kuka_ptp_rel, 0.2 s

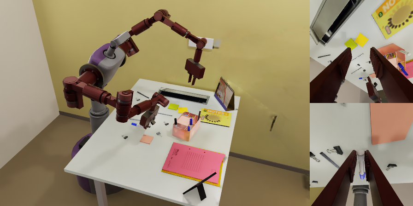R joints 25 78 -12 -86 103 78 83, 344 -95 59, -26 6 -96, -19 -98 -1, 13. L joints 118 -85 -97 -59 7 -72 125, 559 284 257, -12 -4 -99, 79 -60 -8, 33. Camera 918 -1470 1279, -29 77 -56, 94 35 0

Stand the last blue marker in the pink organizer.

R: PTP_REL {A1 5.63, A2 0.64, A3 4.02, A4 0.76, A5 -9.20, A6 1.89, A7 -0.43}
R: GRIP(0.0)
L: GRIP(32.7)
